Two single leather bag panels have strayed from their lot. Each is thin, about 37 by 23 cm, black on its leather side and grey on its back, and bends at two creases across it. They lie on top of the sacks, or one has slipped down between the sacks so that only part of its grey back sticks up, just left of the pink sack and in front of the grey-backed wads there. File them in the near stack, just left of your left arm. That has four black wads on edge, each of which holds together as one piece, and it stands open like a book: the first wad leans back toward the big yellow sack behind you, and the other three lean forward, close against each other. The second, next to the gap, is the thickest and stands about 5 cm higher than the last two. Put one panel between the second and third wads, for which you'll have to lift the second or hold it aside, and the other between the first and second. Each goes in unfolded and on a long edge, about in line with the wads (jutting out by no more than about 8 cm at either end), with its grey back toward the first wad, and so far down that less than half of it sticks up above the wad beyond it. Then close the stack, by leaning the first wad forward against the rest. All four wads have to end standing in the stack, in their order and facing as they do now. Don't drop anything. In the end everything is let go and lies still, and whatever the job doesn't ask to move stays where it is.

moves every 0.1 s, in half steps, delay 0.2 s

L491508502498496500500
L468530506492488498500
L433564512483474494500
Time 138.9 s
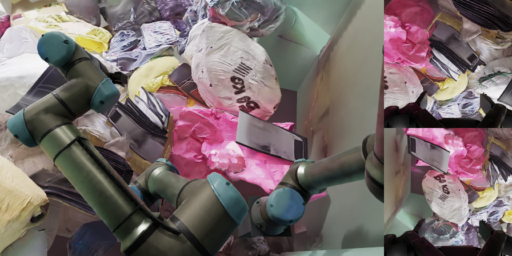C560 R563579380502588548400500503088 L426657382500589546400499502087

L403598515475462492500
L379628513469450492500
L365654504464442495500
L360674492460434496500
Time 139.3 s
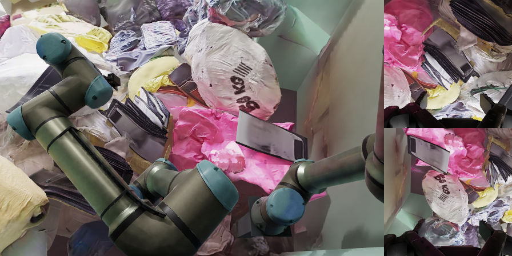C560 R563579380502588548400500503088 L414669384496593536401501486087

L365686479459432500500
L374692467457430506500
L388688452460432511500
L403678441461436515500
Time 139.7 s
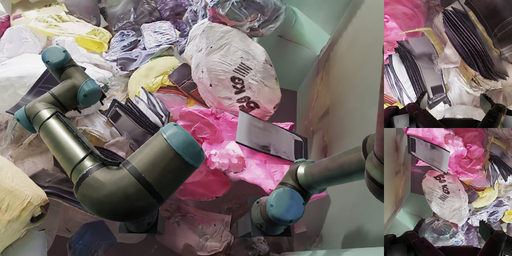C560 R563579380502588548400500503088 L389700382488599508415494448087

L423660436467444517500
L440640436469450517500
L457612442475460517500
L470582453482470516500
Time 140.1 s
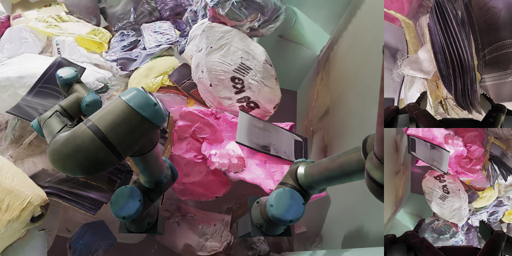C560 R563579380502588548400500503088 L372732372482596479441472424087

L483550469489482510500
L493522486495492505500
L499506496
hold
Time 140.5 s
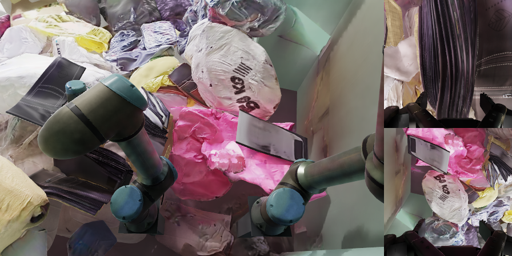C560 R563579380502588548400500503088 L367745364479592466458460419087

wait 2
R495492505504498501500
R476468513514494501500
R450432527528488503500
R424392533542484506500
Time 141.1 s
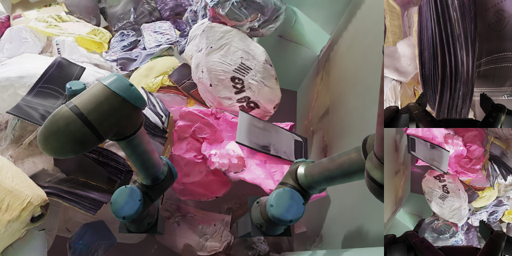C560 R562579381501587549400500502088 L367746364478591465458459419087

R405360532550482513500
R392332521559480521500
R387314505561480529500
R394304488559482537500
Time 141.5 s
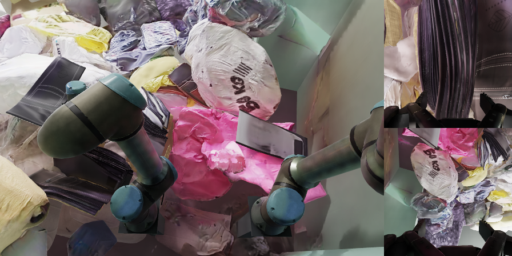C560 R548559386491571570400496492088 L367746364478591465458459419087

R412304474551486546500
R431318464543488550500
R452338461535490552500
R472366464525492549500
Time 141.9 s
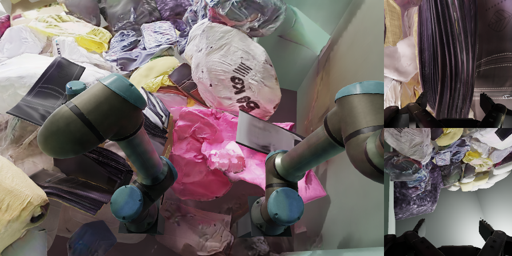C560 R530524384470538588405477477088 L367746364478591465458459419087

R491394471516494543500
R497428481508496533500
R499458487503498519500
R499482496502498509500
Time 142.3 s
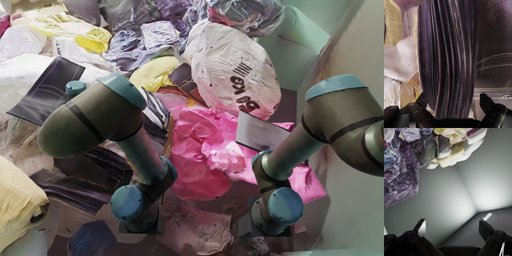C560 R525500378458513590417455468088 L367746364478591465458459419087

R500496498
hold
hold
hold
